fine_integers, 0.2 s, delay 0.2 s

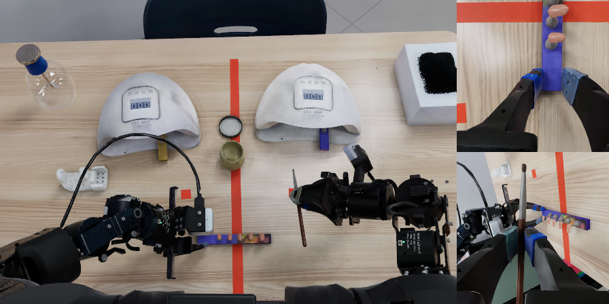R 240 -105 131, 23 85 -48, -20 -44 -88, 4. L 201 60 12, -1 -61 -79, -100 0 1, 18. Camera -3 -4 867, 41 2 -91, -2 -100 -3
24007,-10475,13101,-20423,3519,-1184,422,20065,5994,1174,18428,-18373,6157,1759

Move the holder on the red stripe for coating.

27007,-13336,13783,-19946,3493,-2179,0,20580,5232,1925,19544,-17514,6568,0
